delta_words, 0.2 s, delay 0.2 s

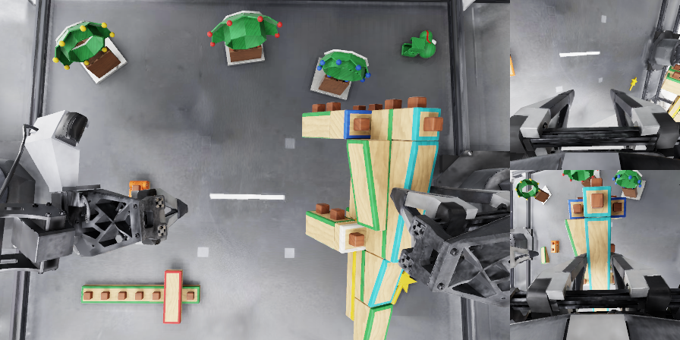R 166 360 9, -36 81 47, 93 37 7, 31. L -118 483 -8, 55 83 11, 83 -55 3, 52. Camera 712, 1 100 9, 100 -1 0

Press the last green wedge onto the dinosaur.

R right 0 tipaway 0 close 31 L left 43 down 45 near 17 tipaway 2 ccw 4 tipleft 10 open 1
